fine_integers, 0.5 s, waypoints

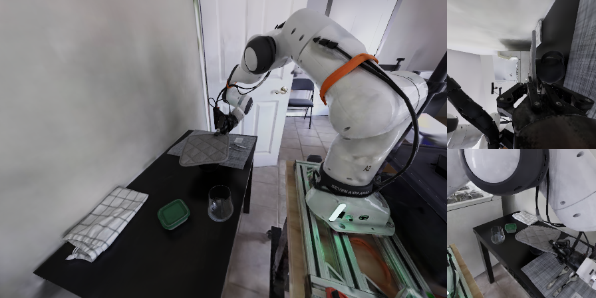R 459 -211 131, 14 99 -6, -1 -6 -100, 13. Camera 213 416 481, 28 -80 -54, -95 -30 -4
45931,-21064,13132,-16283,1204,-1052,1265

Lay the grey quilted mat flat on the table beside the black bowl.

45922,-20987,13367,-16392,1105,-969,3
